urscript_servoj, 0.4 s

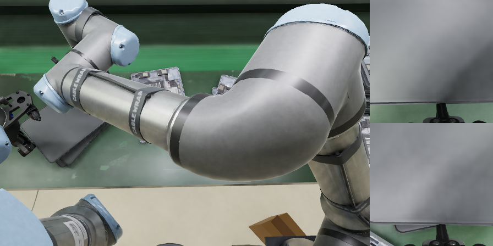R joints -34 -131 -74 -66 90 -79, 522 222 52, 0 -1 -100, 72 69 -1, 0. L joints -48 -81 -141 -48 90 88, 328 422 53, 0 0 -100, -72 -70 1, 0. Camera 80 -4 747, 41 -2 -91, -2 -100 1
servoj([-0.6004, -2.2808, -1.2917, -1.1504, 1.5691, -1.3741]) # right
rq_move(255) # right
servoj([-0.8340, -1.4085, -2.4646, -0.8449, 1.5742, 1.5276]) # left
rq_move(255) # left

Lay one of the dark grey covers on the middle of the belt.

servoj([-0.6134, -2.2674, -1.3069, -1.1425, 1.5744, -1.3744]) # right
servoj([-0.8657, -1.4179, -2.4523, -0.8403, 1.5706, 1.5126]) # left
rq_move(254) # left
